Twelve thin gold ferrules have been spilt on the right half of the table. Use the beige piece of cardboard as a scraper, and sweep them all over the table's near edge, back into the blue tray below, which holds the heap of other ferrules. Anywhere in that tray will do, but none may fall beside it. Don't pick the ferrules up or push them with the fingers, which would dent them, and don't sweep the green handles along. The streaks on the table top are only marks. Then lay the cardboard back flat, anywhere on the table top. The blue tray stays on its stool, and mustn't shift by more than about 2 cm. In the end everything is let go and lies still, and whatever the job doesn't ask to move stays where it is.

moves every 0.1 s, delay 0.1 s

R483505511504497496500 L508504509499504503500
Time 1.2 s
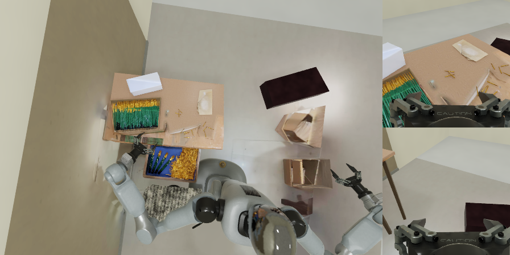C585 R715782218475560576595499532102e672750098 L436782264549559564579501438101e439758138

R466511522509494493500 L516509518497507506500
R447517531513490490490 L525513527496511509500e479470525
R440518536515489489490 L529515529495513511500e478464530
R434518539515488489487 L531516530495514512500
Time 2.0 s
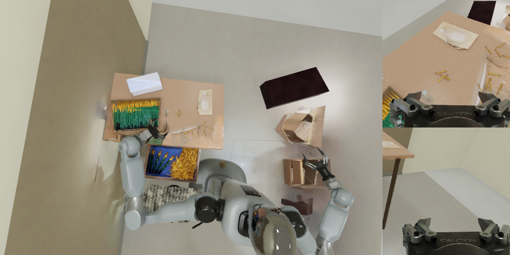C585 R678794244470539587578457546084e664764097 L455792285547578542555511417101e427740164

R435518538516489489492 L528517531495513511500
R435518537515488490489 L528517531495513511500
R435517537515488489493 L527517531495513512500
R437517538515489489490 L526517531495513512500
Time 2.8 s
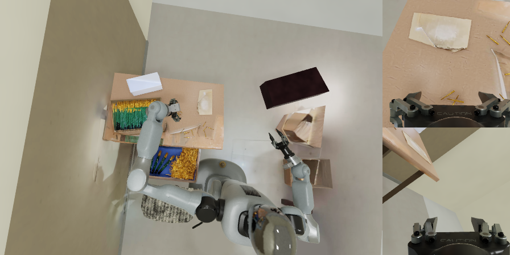C585 R629810275452514586540416536061e664788121 L478805309531594516517511402101e433723211

R440519539515490489493 L524523529496511510500
R440519539515490489490 L523525528496510510500
R440519539515489489493e486523557 L521526528496510510500
R442520540515489489489e492515560 L522527528496510509500
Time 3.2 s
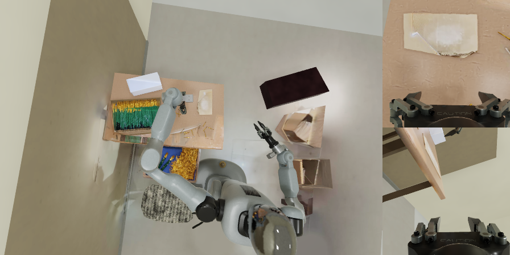C585 R604817290441504580520404520049e655803141 L488814321518598506500506400101e447720233

R442522539515489488492 L520528528496509509500
R450520532511491490492 L514523522497506507500
R460516527509493492495e496500546 L510517517498504505500
R480509515505497496500e503497527 L502509509499502503500
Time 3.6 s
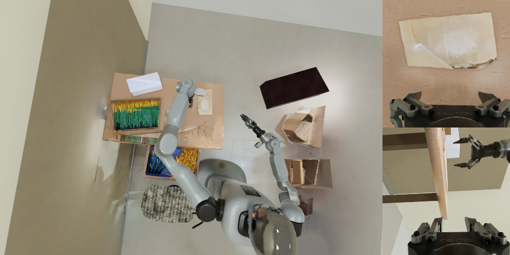C585 R583824304430499572503400502039e651808162 L497824330508600500488501401101e463722248

R494506505 L500503503
R501503500 L497500500
hold
hold
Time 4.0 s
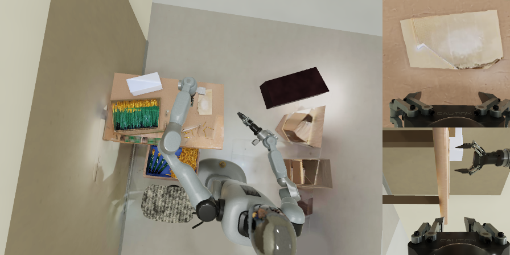C585 R579825307429499570500400499037e651807168 L497826332507600499486500401101e467724251

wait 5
R487502503 L504506499501500503500
R474504505 L508512497501501507500
R464504506 L513516495501502509500
R466504507e490502515 L515516496501502509500
R472503507e495500515 L516513495500501507500
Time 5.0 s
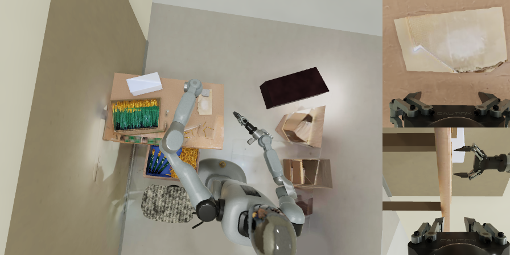C585 R570827309429500571500400500037e647809170 L499830331497600501486501401101e469723252

R476501505 L519508496500501504500
R487500503 L523504496500499502500
R494500501 L528503494500498500500
L533504492500497499500
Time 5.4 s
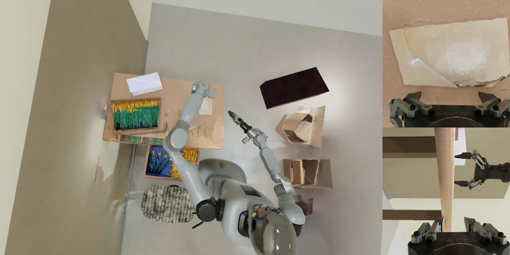C585 R563828310429499570501400500037e645809174 L504832330491600502487501401102e473724254

R499498501e506497504 L532504492500496499500e515496507
R500500500 L500500500500500500500
R500500500 L500500500500500500500
L493504500
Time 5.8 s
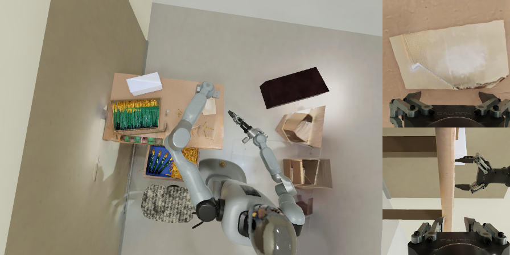C585 R563828310429499571501400500037e646808175 L510831329491600502492502400102e476722255

L500503500
hold
hold
hold
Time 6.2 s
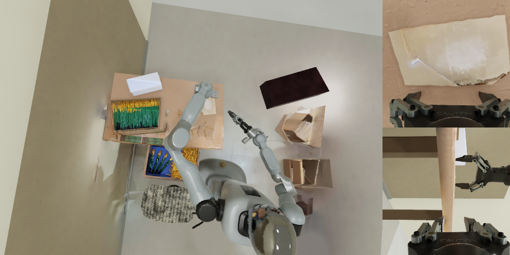C585 R563828310429499570500400500037e646808175 L509832329491600502492501400102e475723255

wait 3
R500499504 L504501499500499500500
R500498507 L508502498499498500500
R499498505 L514502497
R498499501 L517502496499499500500
R498500500 L521502496499498500500
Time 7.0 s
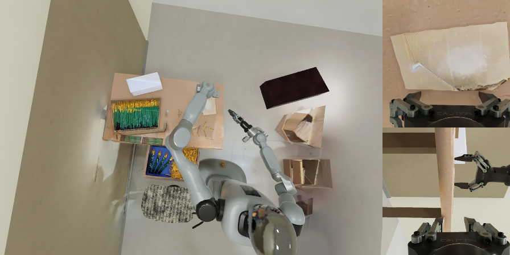C585 R563828312429499571500400499037e646808177 L511832329491600501494501400102e477723256

R498500500 L524502495500497500500
Re505497503 L525501495
Re506497503 L525502495499498499500e515494506
L526502495499497499500e518494506
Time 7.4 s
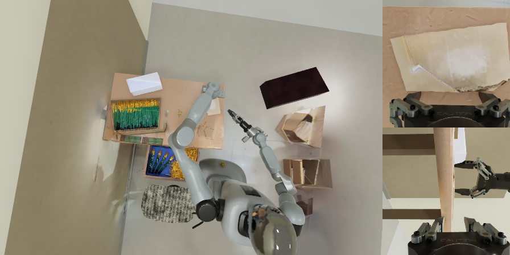C585 R562828312429499570501400500037e646808177 L520832328491600501498501400102e481723257

L522502497
L522502497500498501500
L523502496499497500500
L519502496
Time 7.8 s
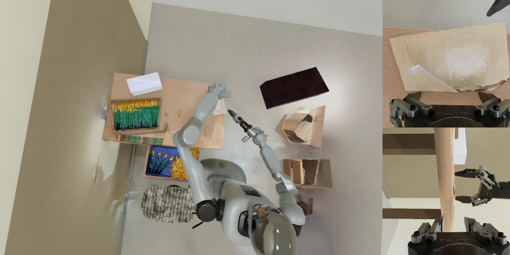C585 R563828312429499570500400500037e647807177 L529832328491600501502501400102e486722259

L512502497499498500500e512495503
L500481497500499490500e480484492
L500500500500500500500
L500500500500500500500
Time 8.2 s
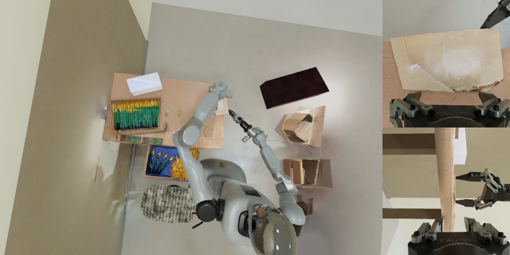C585 R563828312429499570500400500037e647807177 L534830326497600499503500400102e486721259

L513505491498502497500
L499494501
L499498501
hold
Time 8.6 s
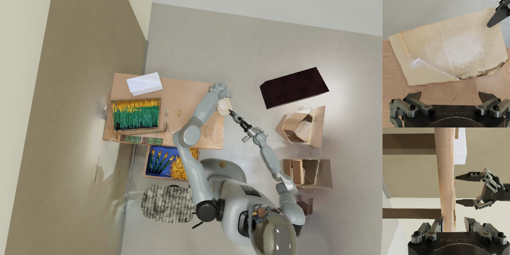C585 R563828312429499570500400500037e647807178 L533830326498600500503500400102e487720259

hold
R504500509500492500484 L495486499500500496500
R508499519500484500484 L490473499501499492500
R512500521500491499468 L484465496502499488495
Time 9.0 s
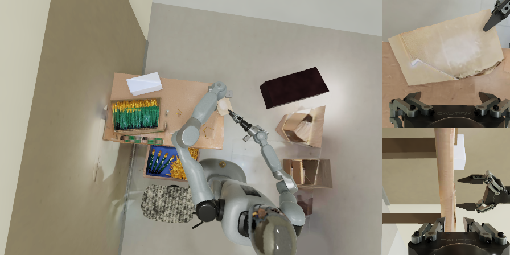C585 R562827313423499564502400500029e648806181 L532827326501600500503500400102e483718257

R506503511499499499476e509488518 L484465488502502486495
R496503499499499500487e510492507 L483467480502504485488e449485468
R498499499 L484469476503505484491e450488464
R498483498492497503500 L483472474503505484486
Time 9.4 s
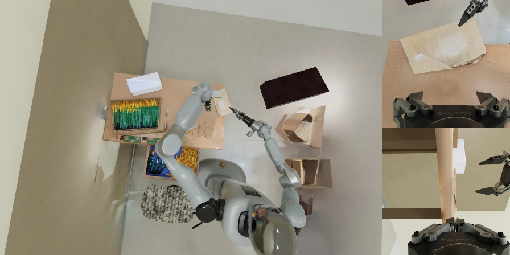C585 R565827317420499560501400500003e652801190 L526812321522598503500503400093e464713246

R496470494484494507500 L482472474502505484490
R493457490479490510498e520484510 L483470475502505484485
R492454489476489513498e522478517 L484469476503505484490
R490460486475488512498 L485469475503506484483
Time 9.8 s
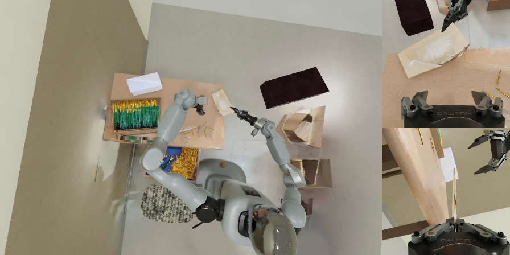C585 R564819316416503554511403522004e655798192 L520802313541591504494507400080e448713233

R488469483474488511498 L487469476503506483488
R488476482474488512498 L496470478503505482479
R489480482474489512498 L503472480503505481485
R488488481474489511498 L510479484503504484481
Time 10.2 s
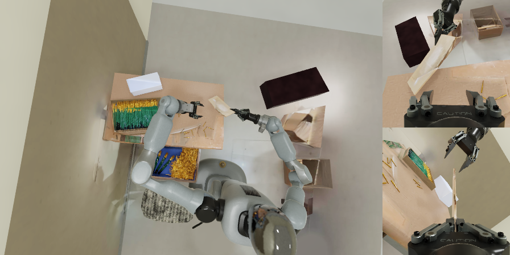C585 R559804309407503536522426564004e661791199 L516788302566575503488514402057e436718217

R488489480474489512498e489504507 L510486489502503488488
R487491481473489512498e483509505 L508493493501502493492
R487491481473489513498 L502498498
R490493484477491511498
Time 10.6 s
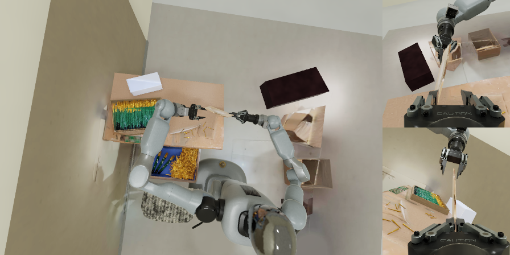C585 R554799301402497520519461590004e658791202 L519782298576565502486519403042e434721213

R492496487482493508498
R495498492491496504498
R497501497
R498501499
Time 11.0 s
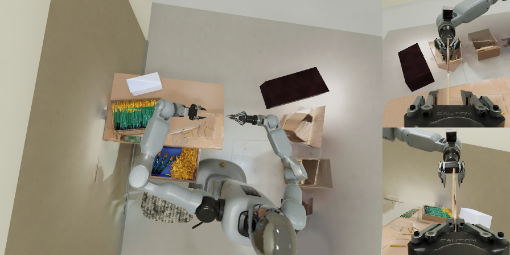C585 R552797297401491513515482597004e655792203 L519782298576565502486519403041e434721213

R498500499
R498500498
R498499498
R498499499
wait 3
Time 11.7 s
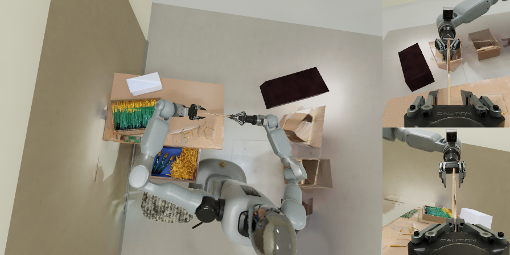C585 R552797297401491513514482597004e654792203 L519782298576565502486519403041e434721213

hold
L515514500500500500489
L530527500500500500489
L540536495499502501482
L540534496499502501488
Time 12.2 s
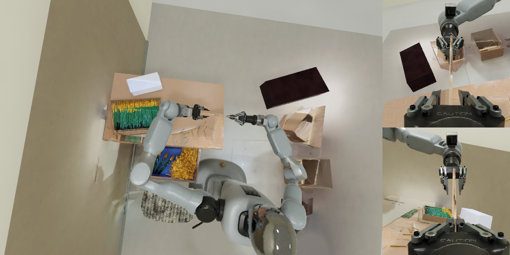C585 R552797297401491513514482597004e654792203 L526789299576565503488519403031e435721216

L533529497499501501486
L527523497499501500492
L514513497499501500481
L506506497499501501484
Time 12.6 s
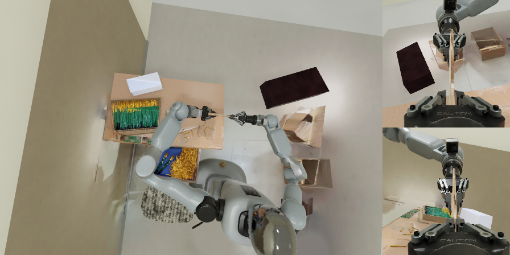C585 R552797297401491513514482597004e654792203 L538799299576565502487518403013e439722223

L502501499500500501492
L502501499
R501501500500500500520 L502501499
R502501500500500500520 L502502499
